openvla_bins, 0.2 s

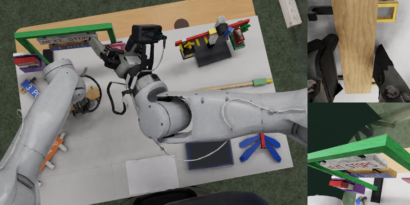R -102 -157 907, -53 -78 34, 69 -16 70, 115. L -222 -8 1191, 0 17 98, -46 -88 15, 30. Camera 1186, 0 -17 -99

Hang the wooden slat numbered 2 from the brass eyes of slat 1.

128 128 128 128 128 128 243 128 128 128 128 129 127 19
